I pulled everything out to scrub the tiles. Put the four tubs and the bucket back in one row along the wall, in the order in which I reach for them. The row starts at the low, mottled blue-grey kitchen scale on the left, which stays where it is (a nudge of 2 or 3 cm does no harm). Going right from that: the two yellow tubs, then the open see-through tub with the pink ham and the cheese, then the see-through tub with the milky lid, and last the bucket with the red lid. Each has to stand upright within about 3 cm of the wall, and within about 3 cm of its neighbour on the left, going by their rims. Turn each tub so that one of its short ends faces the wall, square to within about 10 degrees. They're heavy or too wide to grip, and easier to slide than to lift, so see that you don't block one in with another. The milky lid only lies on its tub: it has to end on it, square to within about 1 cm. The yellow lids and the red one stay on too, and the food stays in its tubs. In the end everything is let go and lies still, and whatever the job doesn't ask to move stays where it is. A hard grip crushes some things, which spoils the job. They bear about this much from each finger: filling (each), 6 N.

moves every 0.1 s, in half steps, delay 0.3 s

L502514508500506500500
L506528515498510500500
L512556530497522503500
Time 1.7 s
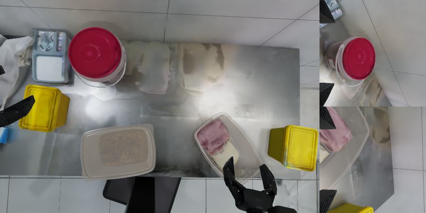C585 R578644218521558579597496476103e542573090 L418610275557556560573499432104e413593161

L515576544499532504500e441486552
L511590551497536503500e433486575
L505598550493540506500
L515592558494540510500
L523586566493540514500
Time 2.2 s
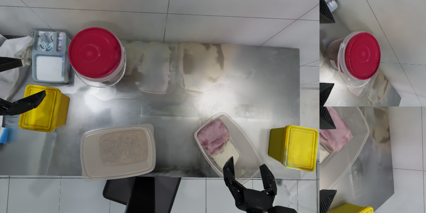C585 R578644218521558579597496476103e542573090 L420623282565558549560500420104e405592170

L530586567494536516500
L530586567496534517500
L518590547498528515500
L504588532499520513500
L497582513498512509500
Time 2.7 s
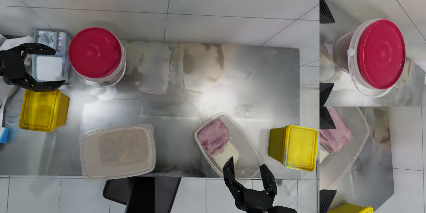C585 R578644218521558579597496476103e542573090 L424645294571567523532499405104e396590196

L499570502499506504500
L509546502
L521526501
L515510502
L506504500
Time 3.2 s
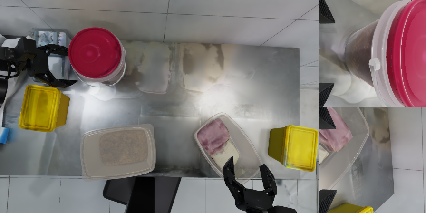C585 R578644218521558579597496476103e542573090 L426669299566574510515500401104e401588217

hold
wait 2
L515504502
L528506503
L547508505
L555510506
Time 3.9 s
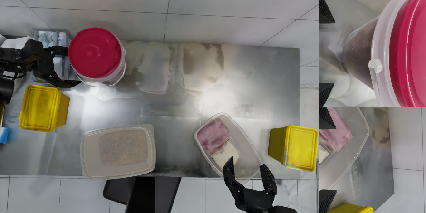C585 R578644218521558579597496476103e542573090 L429671300566574510515500401104e403589219

L552508503
L542502504
L546500503
L558500500
L580498496
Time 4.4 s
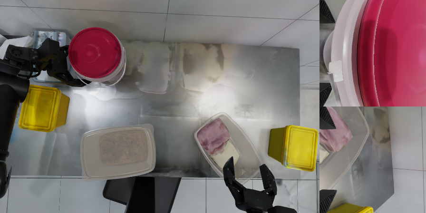C585 R578644218521558579597496476103e542573090 L439673301566574510515500401104e407592217

L591498493500500498500
L595498492
L596498490501500498500
L596498490501498498500
L597498492
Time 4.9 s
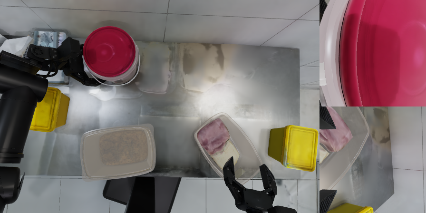C585 R578644218521558579597496476103e542573090 L454673302565575511517500401105e412596214

L597500492
L597498492499500496500
L597496492
L597496492500500498500
L597494494500498498500
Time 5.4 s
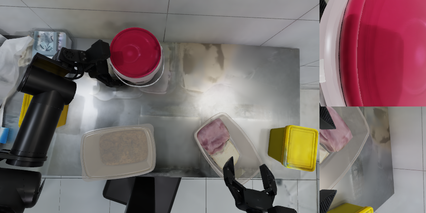C585 R578644218521558579597496476103e542573090 L475674301565575513520501402105e420600211

L599494493
L599494493
L597494494501500496500e530502513
L597494494e527498516
L591494493500500500500
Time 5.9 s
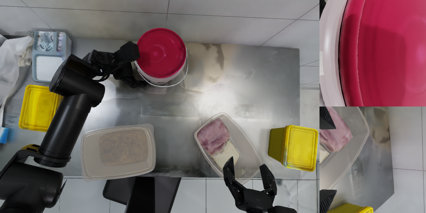C585 R578644218521558579597496476103e542573090 L496674301564575515522500403105e431603211

L593494493
L599494491499500496500
L599494491e538492525
L597494494500500498500e533490531
L592494495500500500500
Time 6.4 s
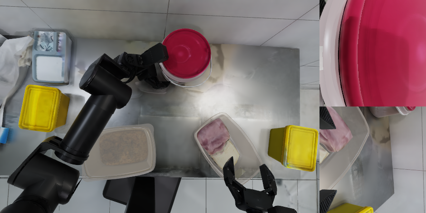C585 R578644218521558579597496476103e542573090 L517674300564575517525501403105e441603214

L592492495
L597492492500500498500
L599492491500500498500e547480529
L599490491499498496500e544476534
L592490495
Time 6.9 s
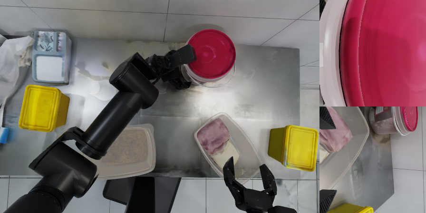C585 R578644218521558579597496476103e542573090 L538674300563575518527500404105e452601220

L580490498
L575490495501500498500
L555490498
L539490500
L523492500
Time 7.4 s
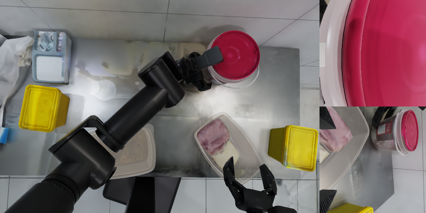C585 R578644218521558579597496476103e542573090 L557674299563575519530499405105e463595227

L512492499
L510492499
L510492499
L510492499
L510492498
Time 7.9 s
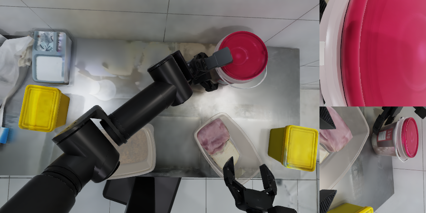C585 R578644218521558579597496476103e542573090 L564674299563575520530500405105e467591232

L510492498
L508492500
L506492500
L506494500
L504494501
L502496501
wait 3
R496500517498498500500 L480496495
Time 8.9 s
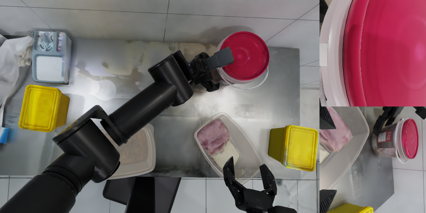C585 R578644218521558579597496476103e543574091 L565673298564574520529500404105e465592231

R492498535496494501500 L460494490
R482492575494492501500e567560545 L426498478
R472492602492490502500e580586577 L393510470497496505500e389532479
R459490622494496501500 L368510468498488500500e365534458
R453496623495510503500 L353508467501482498500
R454502634499516504500 L348510463502476493500
R464504639501518504500e480570648 L345512459502474491500
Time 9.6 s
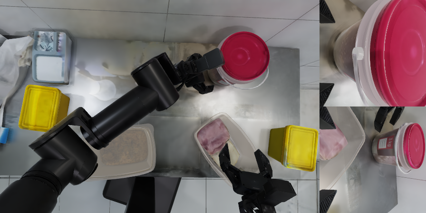C585 R574646231517565574598496480103e552586102 L554666295567571522530500405104e450597226

R472508641501518504500e489552649 L345512457502472491500
R483508643502518501500 L345512459502472491500
R483518634501520504500 L350512456502474491500
R485526626499522504500 L350514456502474493500e427470376
R491540593497524503500 L372518459503478497500e447470392
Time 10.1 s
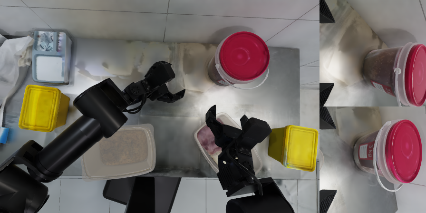C585 R567650262527568568593498465103e548604136 L522660289569560540550501413104e420601205

R488550565495526503500 L391520460501480498500
R490560532493526504500e526490568 L420518469500486500500
R496560516493522504500 L440520476496490501500
R506548509494512501500 L467518486497496503500
R507530513496506501500 L481520490
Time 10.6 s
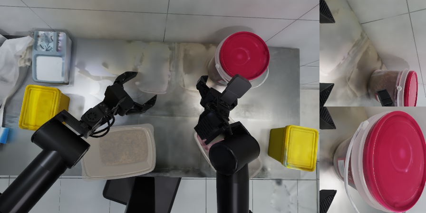C585 R563661285539572557582501443103e552605164 L494656283565550557565501424104e405595181

R507512511e519494518 L488516493
R501502506e517496508 L488516493
R502498501 L488518493
L489514497
L493510498
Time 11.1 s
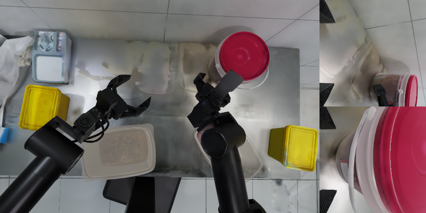C585 R564670287543575551577500436103e554603172 L490656282564550558567500426104e403594177

L496506499
L498504499
hold
hold
hold
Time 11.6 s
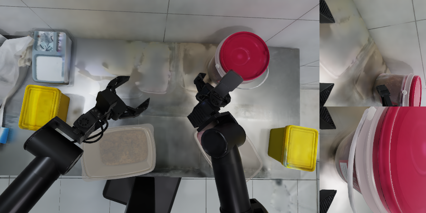C585 R564670287543575551577500436103e555603172 L489658281563551558567500426104e403593177

R508506508
R515514517
R522516523
R526516528e532484535
R527508526e539484533
R534498520
R544496520
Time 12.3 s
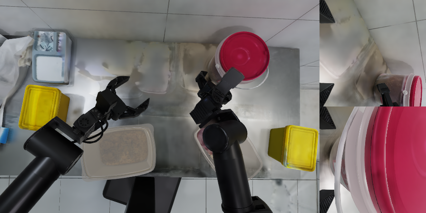C585 R567672290542575551577500436103e557602175 L489658281563552558567500426104e403593177

R565498520501504498500
R585496526501506498500
R591496526e550472535
R583494526e550470533
R579490525500502494500
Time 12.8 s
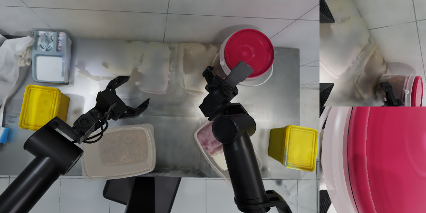C585 R575673296542575551577501436103e563599182 L489658281563552558567500426104e403593177

R553492520
R536494513
R523496509
R516496504
R511496501
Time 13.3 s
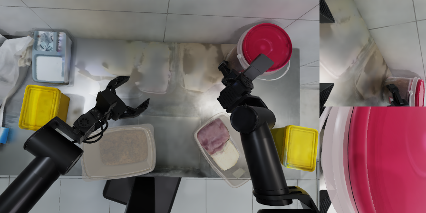C585 R590673301543575551576500435103e571594188 L489658281563552558567500426104e403593177

R509496502
R509496502
R509496502
R508496500
R506496500
R504498501
hold
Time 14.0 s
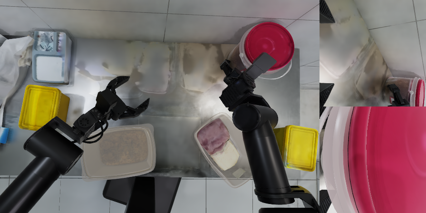C585 R592673301543575551576500435103e571593189 L489658281563552558567500426104e403593177

hold
R490492486
R478484472
R469482458
R460482450
R477474425495494505500
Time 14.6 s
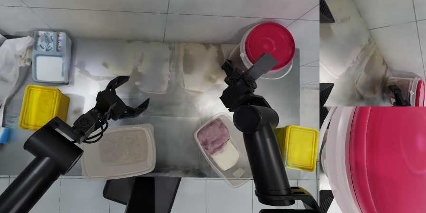C585 R592671300545574551575500434103e572594186 L489658281563552558567500426104e403593177

R496466404493492506500e561506408
R522460385493492504500e575494392
R526458378493490504500
R533460372493488506500
R537462371493488506500
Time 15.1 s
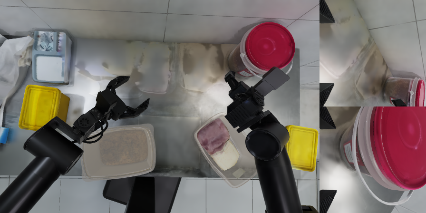C585 R591660284542576550576500435103e582596169 L489658281563552558567500426104e403593177

R541466370494486501500
R539470370494484501500
R538480366496482501500e552398373
R540486368498482499500e545374377
R533502372496484499500
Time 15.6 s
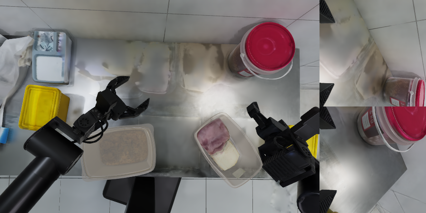C585 R601648257536578551581501442103e600587142 L489658281563552558567500426104e403593177

R525510382496484499500
R523524372498484499500
R530532360500484498500
R539558354502484500500
R545576362504486499500
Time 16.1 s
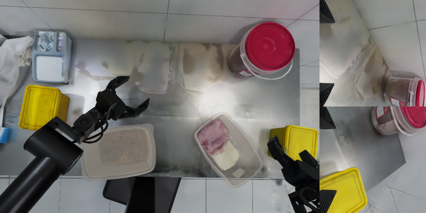C585 R613641228529574560590500457103e609556114 L489658281563552558567500426104e403593177

R545600387504484499500
R542616413504482501500
R534608448504486501500
R528594474502490501500e481580523
R516566500502494501500e483566521
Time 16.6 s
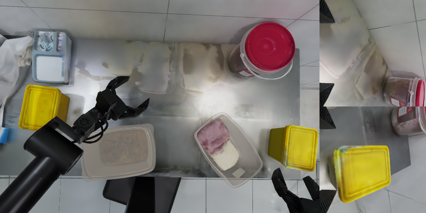C585 R623652204520568570596499473103e597549096 L489658281563552558567500426104e403593177

R511542512502498501500
R500522508
R495514497
R491510490
R489510490
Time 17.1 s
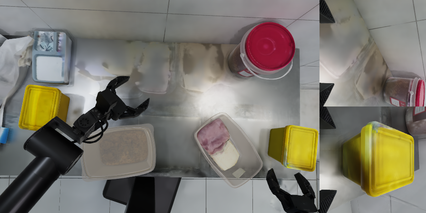C585 R630670200513565575599499483103e595564102 L489658281563552558567500426104e403593177

R489510488
R491510488
R492510492
R495506495
R497502497
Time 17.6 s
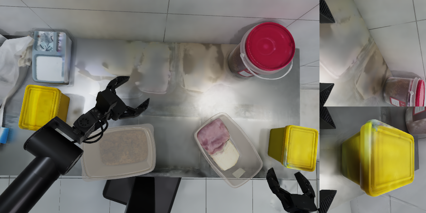C585 R631671200513565575599499483103e595565102 L489658281563552558567500426104e403593177

R500500500
hold
hold
hold
R505508521
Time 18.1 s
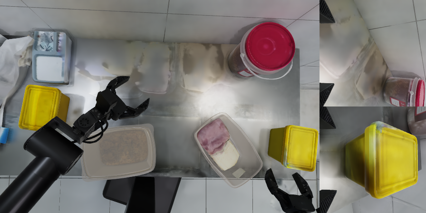C585 R630672199513565575599500483103e595566102 L489658281563552558567500426104e403593177

R509516543
R511514557
R510508563
R510502555
R508498547
R505500526500500500460
R502498510500500500460
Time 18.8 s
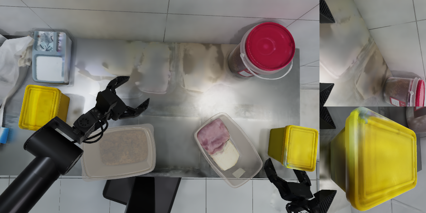C585 R632675210512566574599500483103e596571108 L489658281563552558567500426104e403593177

R500502498500500500462
R500502498500500500463
R500498498500500500463
R500494498500500500463
R492494508500494500490
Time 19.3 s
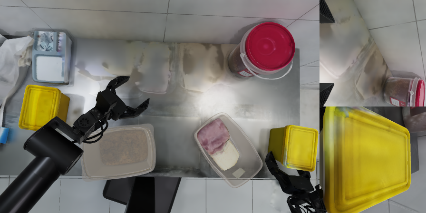C585 R633674215513565575599500483097e597573111 L489658281563552558567500426104e403593177

R487494520500488498490
R473494538500478500490
R464492553502472500490
R459492564502468500490
R456492569502464500490
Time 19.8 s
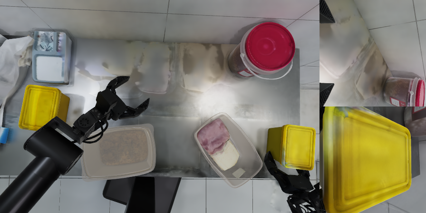C585 R630674216508566574599500489097e598573112 L489658281563552558567500426104e403593177

R454492572504464499490
R452492572504466499490
R449492573502466500490
R449492573502466500490
R447492576504468499490
